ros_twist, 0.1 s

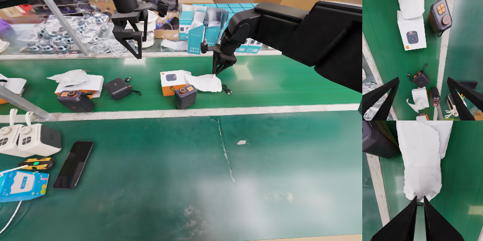R 664 -132 89, -3 21 -98, 100 4 -2, 13. L 618 152 223, 0 -6 -100, -100 0 0, 99. Base. Camera 220 25 425, 50 -1 -87, -1 -100 0

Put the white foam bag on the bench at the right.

right_twist: {linear: {x: 0.029, y: -0.027, z: 0.122}, angular: {x: 0.04, y: -0.14, z: 0.00}}
right_gripper: {position: 0.000}
left_twist: {linear: {x: 0.001, y: 0.059, z: 0.002}, angular: {x: 0.47, y: -0.04, z: -0.05}}
left_gripper: {position: 0.099}
cmd_vel: {linear: {x: 0.000, y: 0.000}, angular: {z: 0.00}}
